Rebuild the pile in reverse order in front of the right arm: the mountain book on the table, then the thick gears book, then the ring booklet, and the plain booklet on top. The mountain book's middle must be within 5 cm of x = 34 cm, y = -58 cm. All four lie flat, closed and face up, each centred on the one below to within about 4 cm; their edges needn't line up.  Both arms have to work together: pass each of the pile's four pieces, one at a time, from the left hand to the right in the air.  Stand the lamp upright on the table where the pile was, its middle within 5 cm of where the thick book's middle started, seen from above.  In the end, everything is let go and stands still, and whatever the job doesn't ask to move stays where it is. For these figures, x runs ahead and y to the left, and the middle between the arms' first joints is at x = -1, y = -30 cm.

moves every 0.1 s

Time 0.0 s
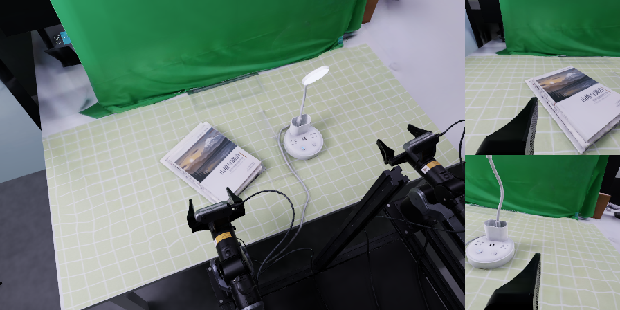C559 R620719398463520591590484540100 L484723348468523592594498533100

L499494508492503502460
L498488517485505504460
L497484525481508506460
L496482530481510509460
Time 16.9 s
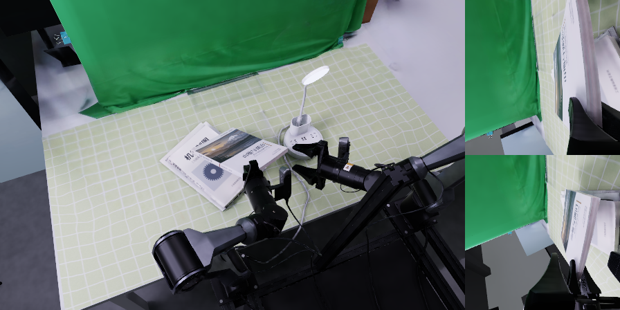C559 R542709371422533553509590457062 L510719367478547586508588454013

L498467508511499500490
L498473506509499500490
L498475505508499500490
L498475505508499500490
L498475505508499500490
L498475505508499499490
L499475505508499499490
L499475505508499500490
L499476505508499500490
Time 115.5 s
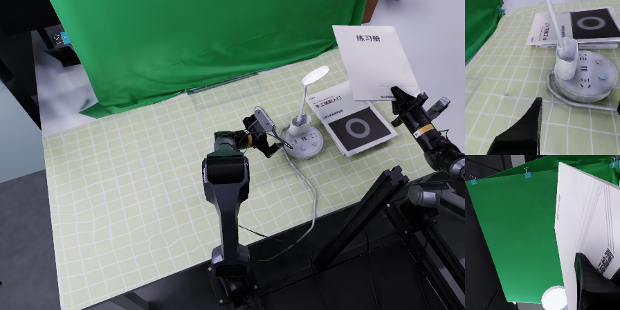C559 R616696421461489591489599507005 L534739411568552551553513416090

R507507502504499493496 L510508514492504487500
R506513502502498491496 L511509517492505484500
R501505501503498494496 L508507511493504488500
R499507501501496495496 L506504503496503492500
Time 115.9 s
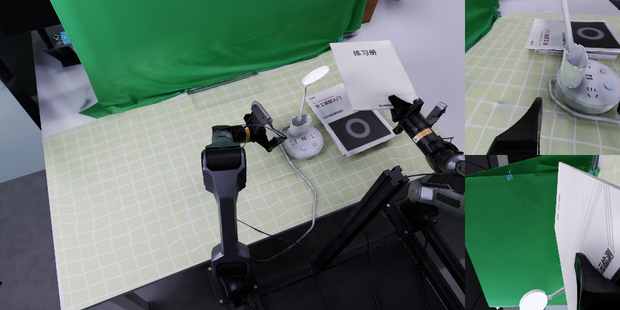C559 R619707421460501592497600498005 L535741416576547545551501414090

R499512503499494493496 L504502498498501496500
R498513503499493493496 L503501497498501497500
R494517502496490493496 L503501497498501497500
R493521503494488493496 L503501497499501497500
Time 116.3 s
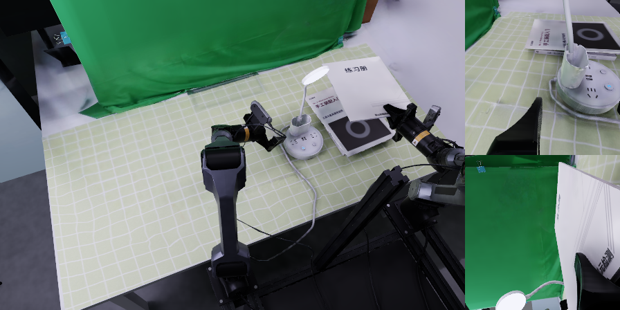C559 R619719421454517587506599484005 L535741416576547545551500414090

R494510503498490495496 L503502497
R493508504499488495496 L503501497
R494510506498486494496 L503501497
R495512506498485493496 L503502497
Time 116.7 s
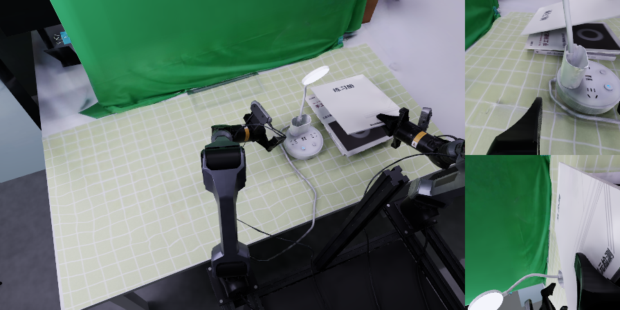C559 R617729420445531578515595472005 L535741416576546545551500414090

R495513504498484493496 L503502497
R496509503501489494540 L503502497
R497511500502493493540 L503502497
R498513498502496493540 L503502497
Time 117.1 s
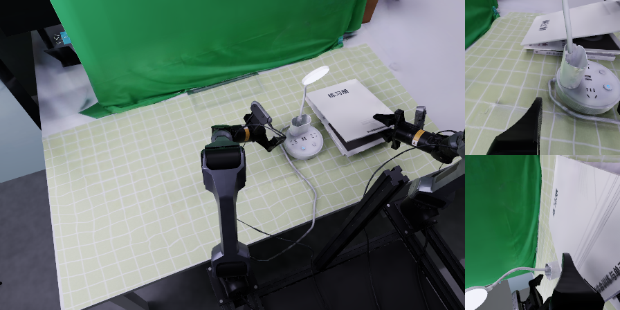C559 R616734420439537570522593470036 L536741416577546544550499414090

R500513499502498494540 L502501498
R501513500502499494527
R502513500502500495510
R502513500502500495500
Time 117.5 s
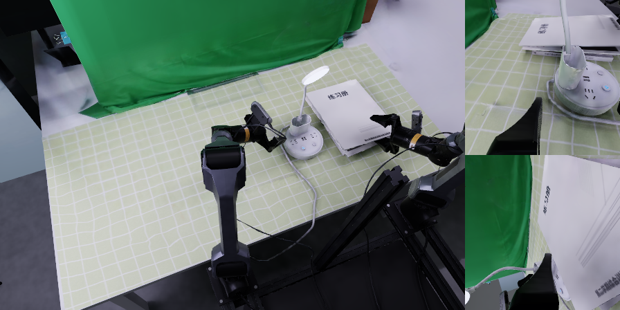C559 R616739418440542568527591469076 L536741416578545544550499413090

R502513500502500495500
R507507495502500495500
R512501490501500496500
R514498488501500496500
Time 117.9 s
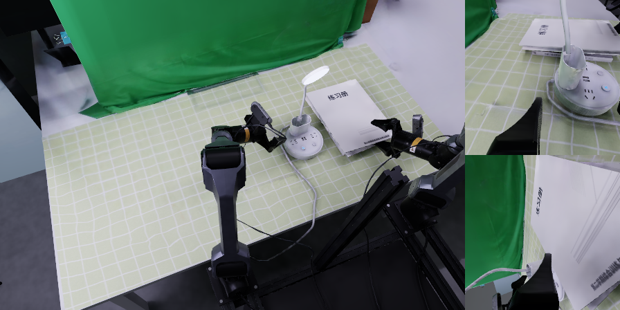C559 R618743416442545568530589467076 L536741416578545544550498413090

R509498491501499497500
R507498492501499497500
R507498493502500497500
R507497493502500497500
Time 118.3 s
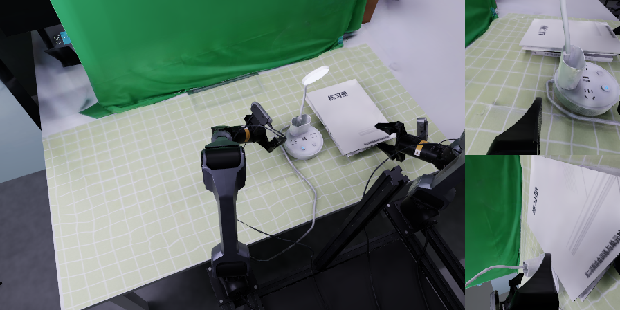C559 R620743413443547567531588466076 L536741416578545544550498413090

R506497494502499498500
R506496495
R506495495502499498500
R505495496503499498500
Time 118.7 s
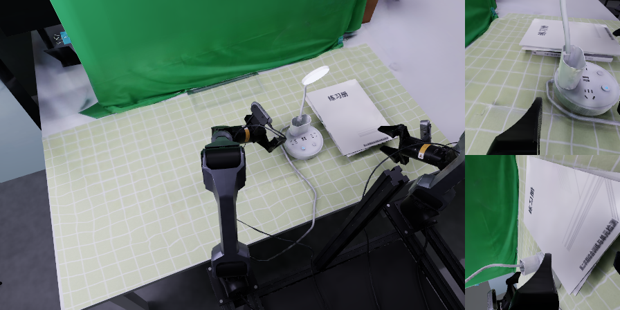C559 R623744410443548567533587464076 L536741416578545544550498413090

R503495498503499499500
R501495500503499499500
R500494502503499499500
R500494502503499499500
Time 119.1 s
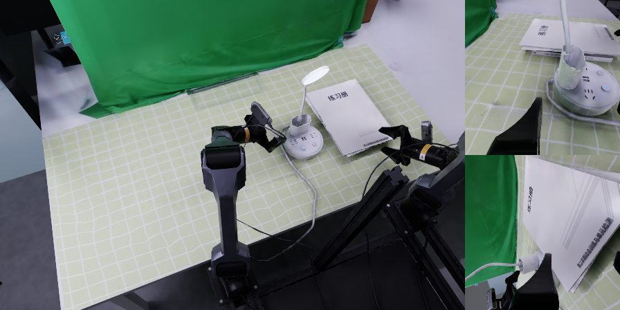C559 R623744409443549566533587464076 L536741416578545544550498413090

R500495503504500499500
R500495503504499499500
R501495503504499499500
R500495503504499499500
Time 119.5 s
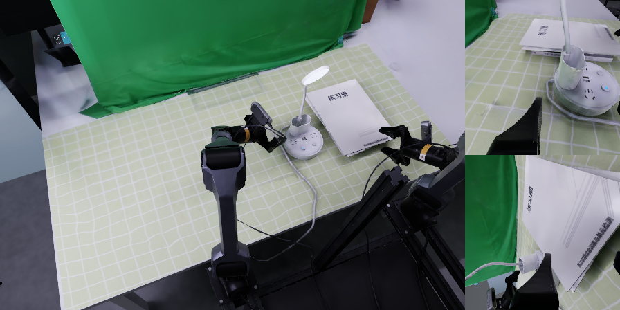C559 R623744409443549566533587464076 L536741416578545544550498413090

R501495503504500499500
R501495503504500499500
R500495503503499499500
R500495503503499499500
R500495503503499499500
R509488509508501495500 L512506505499500501491
R517481516513502490500 L524511509499501501491
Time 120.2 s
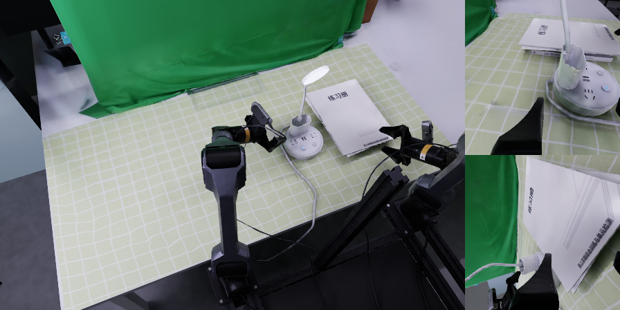C559 R624743409444549567533587464076 L537742416578545543550498413086

R523474520516503487500 L533513515500501501495
R525470521517503485500 L537511518
R525468520517503485500 L536509520501500502500
R525466519517503485500 L535507521
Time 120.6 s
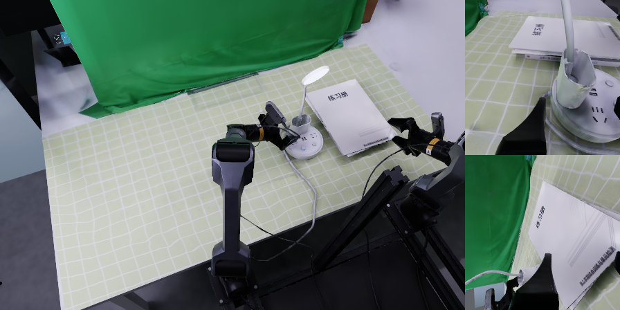C559 R631736415454546576545586476076 L549747420579546541547498412082

R518475513512502489500 L530505519500500502500
R510483509508501493500 L526504517
R505489505506500496500 L516501512499499501460
R503491504505499497500 L508500507500499501460
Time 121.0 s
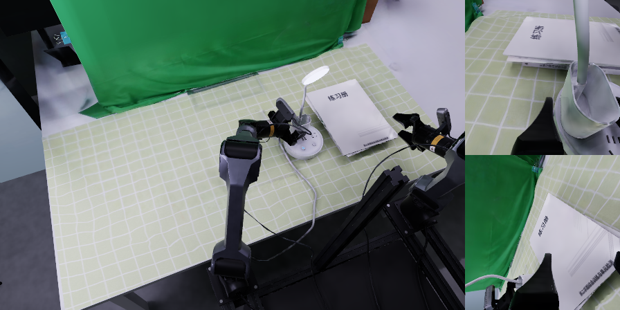C559 R634733416458544579549584479076 L557749425579546540547497412058

R503491504505499497500 L503499504500499501460
R503491504504499497500 L502500503500499502460
R503491504504499497500 L502499503500499502460
R502492505504499497500 L502499503500499502460
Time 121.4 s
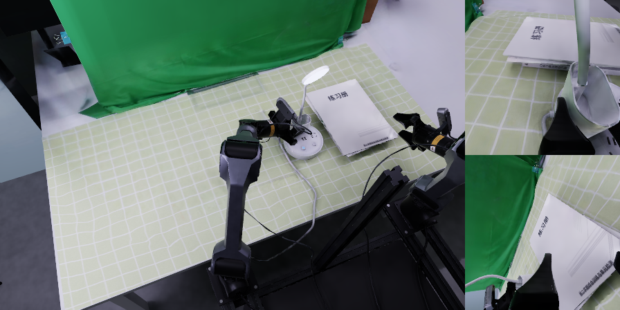C559 R634733416458544579550584480076 L557749425579546540547497412041

R502492504504499498500 L502499503500499502460
R502492504504499498500 L502499503
R502492504504500497500 L502499503
R502492504504500498500 L501500503
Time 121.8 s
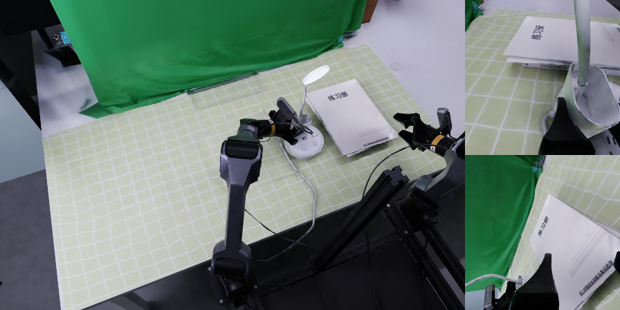C559 R634732416458544579550584480076 L557749425578547540547497412041

R502492504504499498500 L500500502
R502493504504499498500 L500484502502500497490
R502493504504499498500 L500469501504500494490
R502493504504499498500 L500469501504500494490
R502493504504499498500 L496463500504492494490
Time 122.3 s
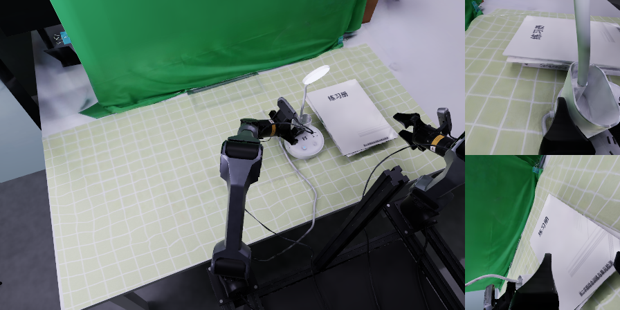C559 R634732416458544579550584480076 L557748425578547540547497412041

R502493504504499498500 L491454499504484494490
R502493504504499498500 L482450497505478495490
R503493504504500498500 L477449494506476495490
R503495503 L471454490506478495490
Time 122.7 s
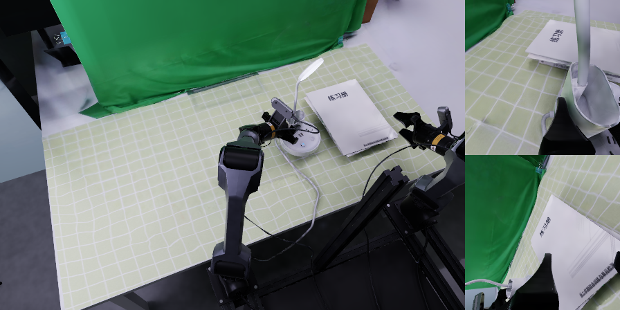C559 R634731417457543580551584483076 L550741422565548558568498426041

R502497502 L466460488506479495490
R501498502 L471465491506484495490
R501498502 L469467491507485495490
R501498501 L465468490507485496490
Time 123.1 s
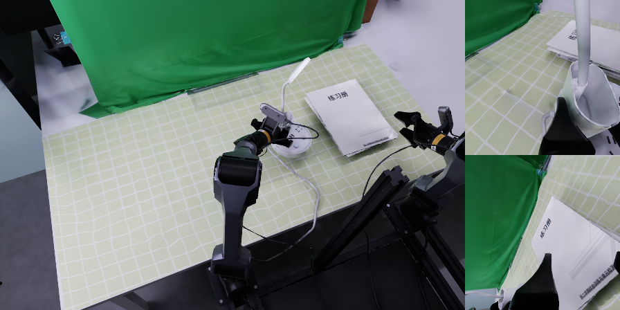C559 R635731417458542580552584483076 L540737416552549570581498441041

R501498501 L462468489508484496490
R501498501 L460470489508484496490
L460472489508485496490
L460472489508485496490
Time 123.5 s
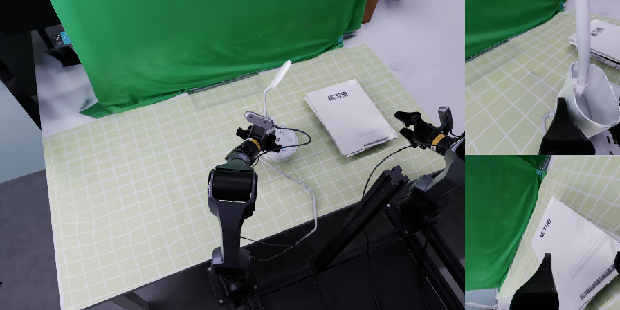C559 R635731417458542580552584483076 L526735410538550578590499456041

L472473494508490496490
L472474494509490497490
L468475493509488497490
L462476490509487498490
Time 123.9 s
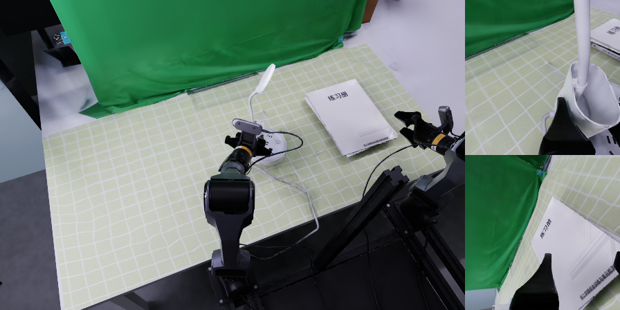C559 R635731417458542580552584483076 L516735405528550582595499468041

L471475495510490497490
L470477495510489498490
L467477493510488498490
L461477491511486499490
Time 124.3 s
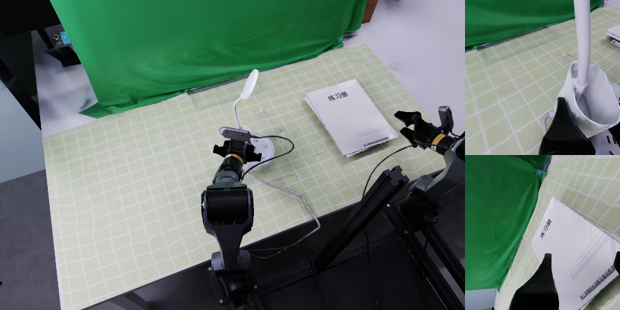C559 R635731417458542581552584483076 L505736400517552584598500481041

L471476497511490498490
L471476497512489499490
L467477496512487499490
L461478493512485500490
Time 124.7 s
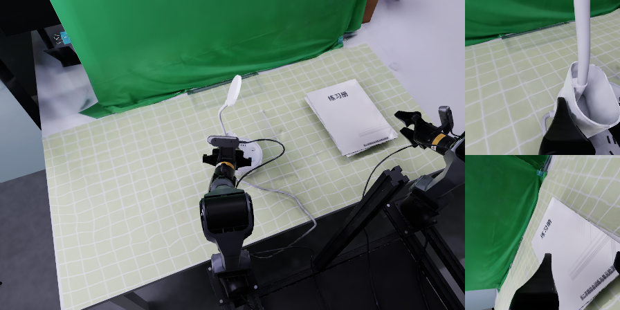C559 R635731417458542581552584483076 L496738395505552585600499494041

L457482492512483500490
L457484492512481501490
L463482495512484502490
L463485497512481503490
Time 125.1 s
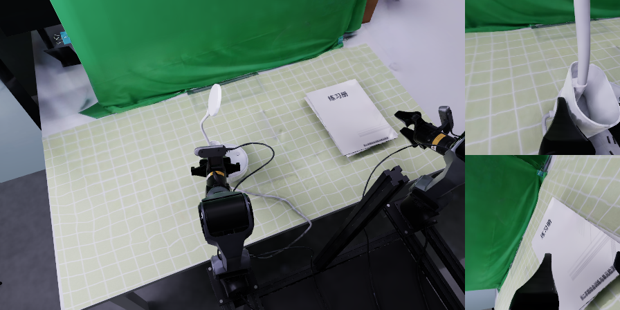C559 R635731418458542581552584483076 L484741389489552585599499513041

L462489496512478503490
L465495498512475504490
L471500499510474505490
L480500503508482505490
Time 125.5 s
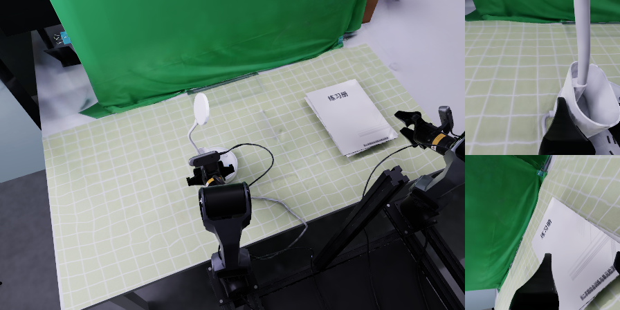C559 R635731418458542581552584483076 L477746386469551580593500537041

L484499504506489504490
L489498506505495503490
L493502506502498502490
L494500505
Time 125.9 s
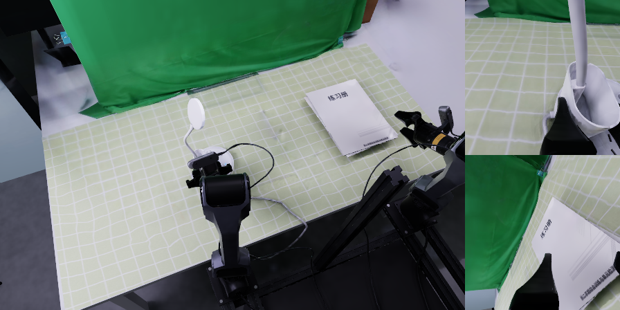C559 R635731418458542581552584483076 L475748387464549579591500542040

L495499504
L495499502501499502540
L495498502501499502540
L495498501501499502535
